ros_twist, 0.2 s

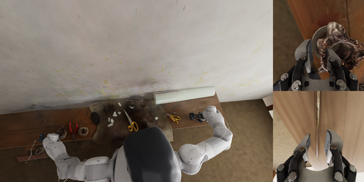R 302 -585 22, 3 10 -99, 97 -22 1, 32. L 269 765 72, 24 34 -91, 95 -29 15, 25. Camera 66 23 1395, 40 -3 -91, -11 -99 -2

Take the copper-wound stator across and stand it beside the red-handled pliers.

right_twist: {linear: {x: 0.001, y: 0.000, z: -0.046}, angular: {x: 0.00, y: 0.00, z: 0.00}}
right_gripper: {position: 0.032}
left_twist: {linear: {x: 0.001, y: 0.004, z: -0.054}, angular: {x: 0.00, y: 0.00, z: -0.01}}
left_gripper: {position: 0.000}
